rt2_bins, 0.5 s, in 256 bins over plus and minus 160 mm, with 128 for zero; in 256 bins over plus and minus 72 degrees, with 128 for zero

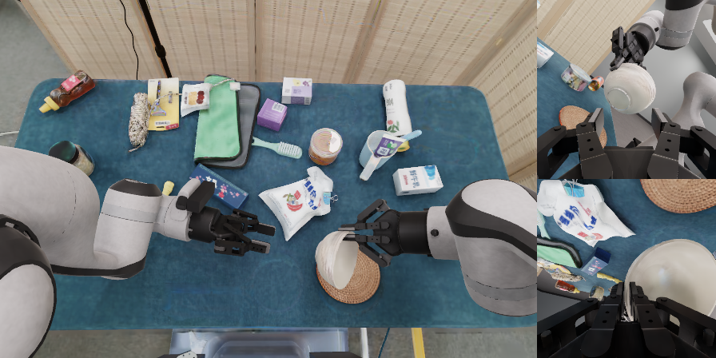R 350 -188 189, 15 75 -64, -97 0 -22, 6. L 346 -21 160, -25 -97 4, -70 21 68, 54. Camera 210 -8 831, 37 -3 -93, -2 -100 3

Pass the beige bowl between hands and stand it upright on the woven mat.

0 129 109 88 78 147 125 255 148 209 109 174 119 153 118
